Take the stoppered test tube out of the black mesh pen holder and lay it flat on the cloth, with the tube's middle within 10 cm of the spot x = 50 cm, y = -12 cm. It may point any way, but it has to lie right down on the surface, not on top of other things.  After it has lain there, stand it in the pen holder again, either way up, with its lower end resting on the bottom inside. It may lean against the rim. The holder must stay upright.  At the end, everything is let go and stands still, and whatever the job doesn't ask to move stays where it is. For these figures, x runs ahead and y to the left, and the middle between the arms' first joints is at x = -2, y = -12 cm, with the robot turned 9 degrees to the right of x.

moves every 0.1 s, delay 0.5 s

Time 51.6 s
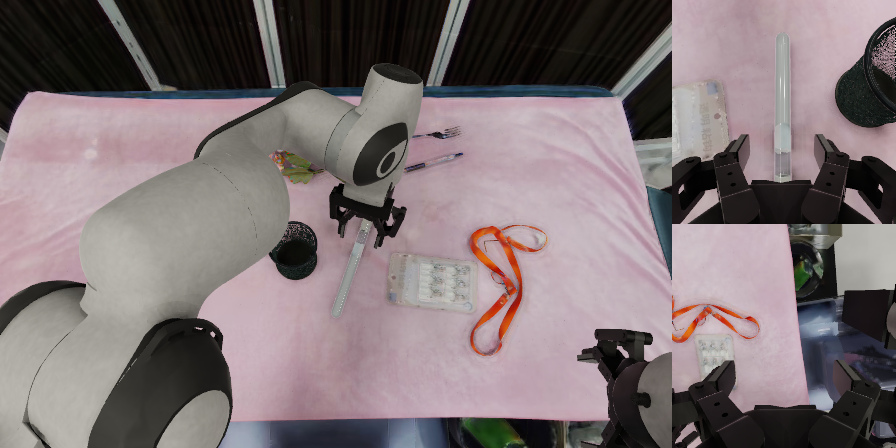C569 R566635250499600501484501401085e546550133 L503695321486591461406500533058e449587257

L499524500
L500522501
L500522501
L500520501
L500519502
L500518502
L500518502
L500518502
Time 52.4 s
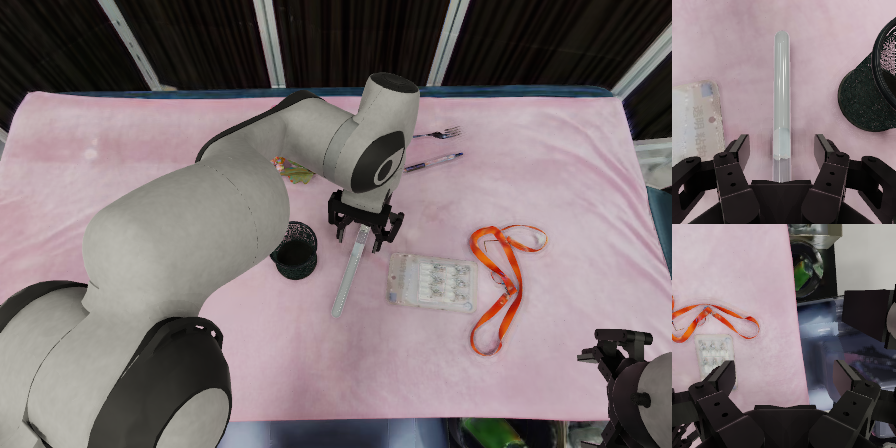C569 R566635250499600501484501401085e546550133 L503699319486591460406500533058e448587257

L500518502
L501516502
L501513504
L501511505
L501509506
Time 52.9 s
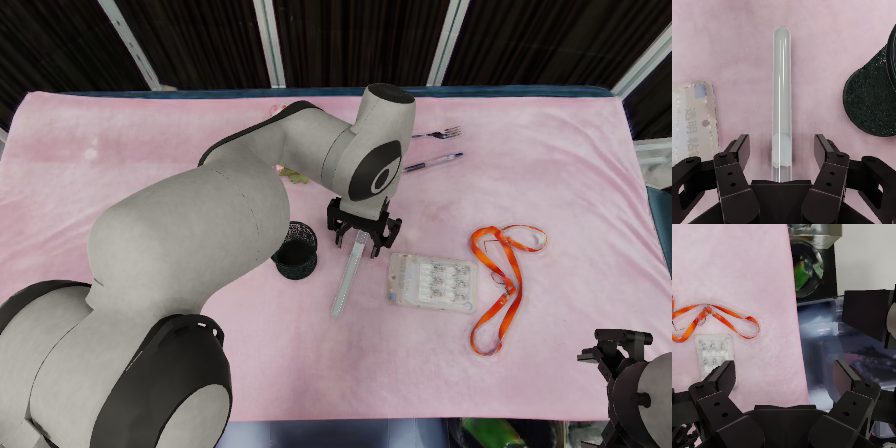C569 R566635250499600501484501401085e546550133 L502703318487591460406501533058e448587258

L501509506
L501509506
L501509506
L501508505
L501506505
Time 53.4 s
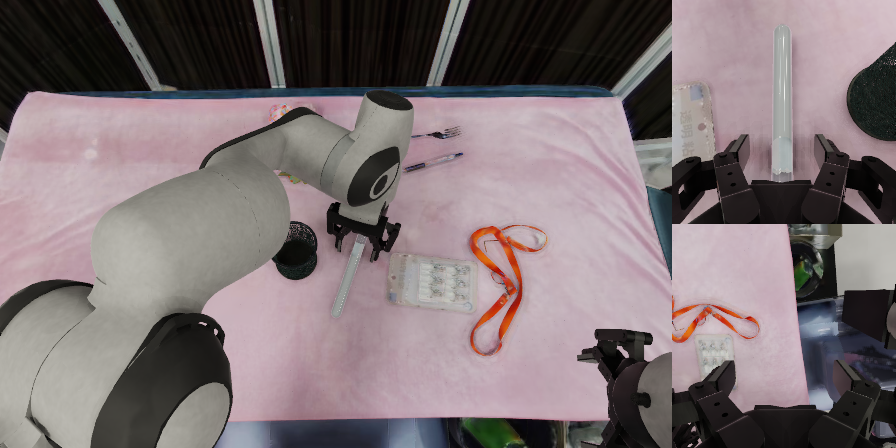C569 R566635250499600501484501401085e546550133 L502704317487591460406501533058e448588258

L501504505
L501501505
L501500505
L501500505
L501500505
L501500505
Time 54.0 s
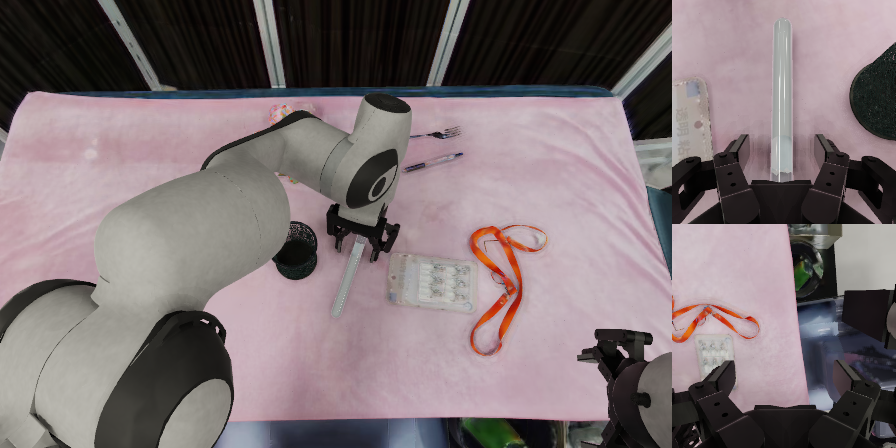C569 R566635250499600501484501401085e546550133 L502707317488591460406501533058e448589258

L501500505
L501500505
L501500504
L501501502
hold
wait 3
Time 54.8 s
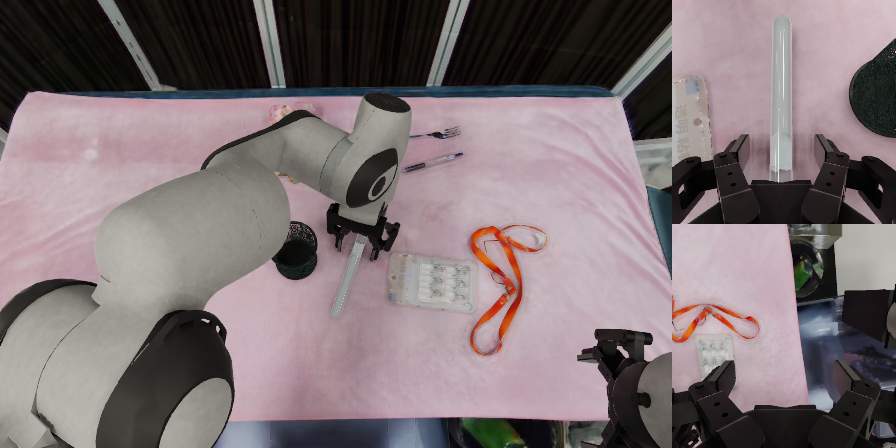C569 R566635250499600501484501401085e546550133 L502706318488591461406501533058e448589258

hold
hold
hold
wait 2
L498499500
L499499500500500501460
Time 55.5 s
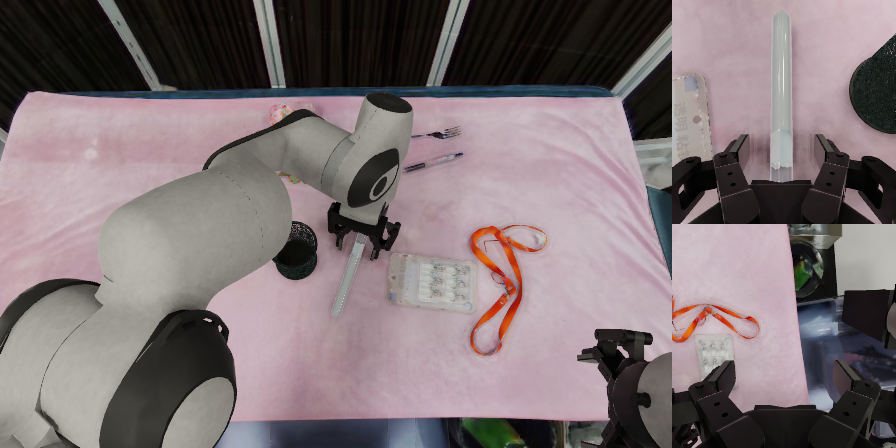C569 R566635250499600501484501401085e546550133 L503707318487591462406501533058e448589259

L499499500500500501460
L499500500500500500460
L500500499500500500460
L500500499500500500471
L498501499500500500481
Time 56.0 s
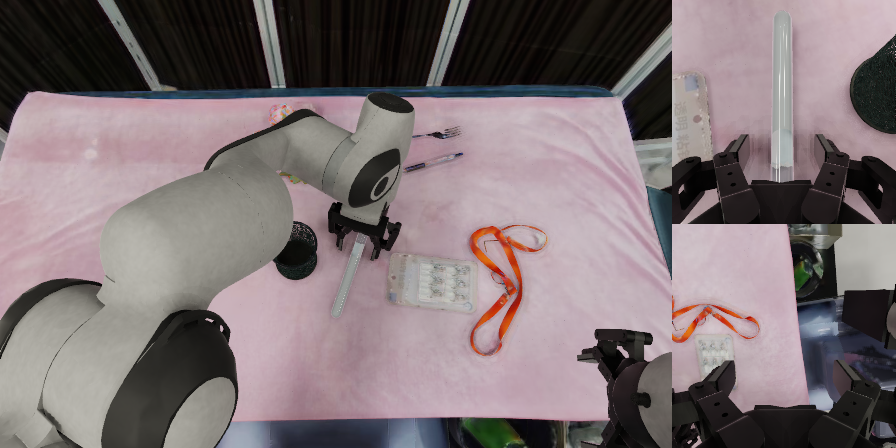C569 R566635250499600501484501401085e546550133 L502707319487591461406500533058e449590259

L498500499500500500481
L498500499500500500481
hold
hold
hold
